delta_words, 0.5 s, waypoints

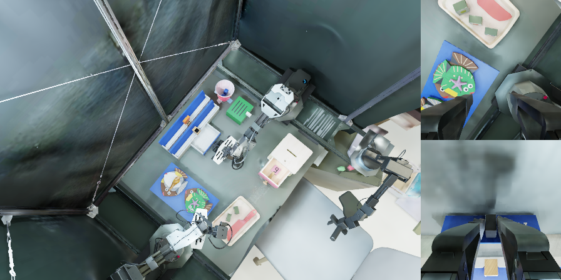R 15 1482 304, -39 87 30, -62 -1 -79, 14. L -59 1279 -81, 1 100 0, -13 0 -99, 52. Camera 1511, -1 97 22, 100 1 0

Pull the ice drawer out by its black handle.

R right 4 down 4 near 2 cw 1 open 15 L up 1 tipaway 0 open 1
